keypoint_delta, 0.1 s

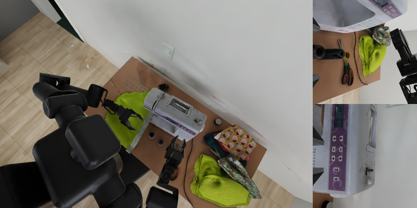R 132 809 39, 43 37 82, 89 0 -46, 32. L -106 870 132, 76 41 -51, -55 0 -83, 61. Camera 1080, 0 96 29, 100 0 0

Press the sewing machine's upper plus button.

R494497490494499504508499497 L500500500498500496503500504
